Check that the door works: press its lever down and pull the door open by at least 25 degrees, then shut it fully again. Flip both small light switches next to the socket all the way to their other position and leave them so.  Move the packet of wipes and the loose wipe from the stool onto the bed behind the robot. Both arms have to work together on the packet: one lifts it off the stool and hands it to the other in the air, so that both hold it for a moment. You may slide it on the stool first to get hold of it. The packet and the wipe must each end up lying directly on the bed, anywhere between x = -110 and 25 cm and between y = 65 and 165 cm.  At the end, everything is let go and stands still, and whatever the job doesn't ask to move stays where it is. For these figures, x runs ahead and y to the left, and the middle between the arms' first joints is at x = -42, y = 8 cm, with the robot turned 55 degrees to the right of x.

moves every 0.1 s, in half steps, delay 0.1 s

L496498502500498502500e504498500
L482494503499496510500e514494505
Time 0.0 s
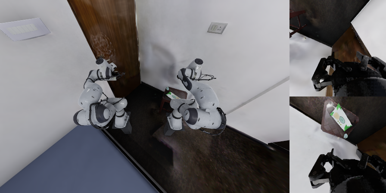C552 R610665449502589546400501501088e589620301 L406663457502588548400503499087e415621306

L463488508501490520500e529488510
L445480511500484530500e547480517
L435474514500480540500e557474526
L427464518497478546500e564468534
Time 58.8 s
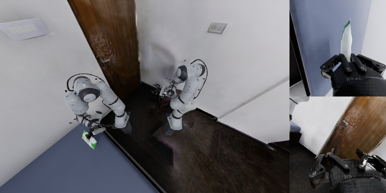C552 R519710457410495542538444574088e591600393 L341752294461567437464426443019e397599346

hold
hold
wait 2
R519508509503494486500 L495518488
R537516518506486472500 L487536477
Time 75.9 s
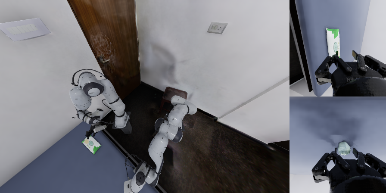C552 R465776193472588462580500440070e544666298 L345746299461567437464426444061e403596355

hold
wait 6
R505454508500500500506
R511410517500500500506
R518380525502500500512
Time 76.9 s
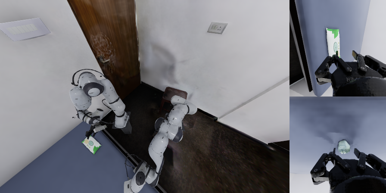C552 R466771193472588462580500440078e544662299 L345746299461567437464426444061e403596355

R520390527502500498507
R513450515500500500506
R504492506
R500514500
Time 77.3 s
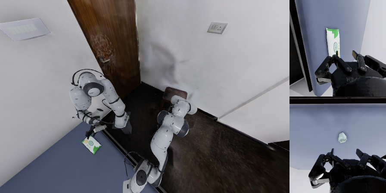C552 R468752197472588463580500440088e547643303 L345746299461567437464426444061e403596355

R498504498
R498496498
hold
hold
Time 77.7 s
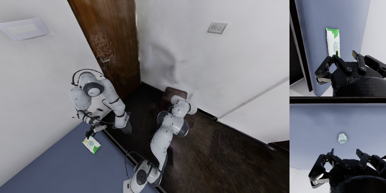C552 R468753197472588462580500440088e547644303 L345746299461567437464426444061e403596355

hold
hold
hold
hold
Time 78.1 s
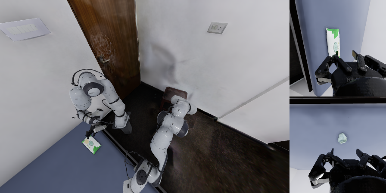C552 R468754197472588462580500440088e547644303 L345746299461567437464426444061e403596355

hold
hold
hold
hold
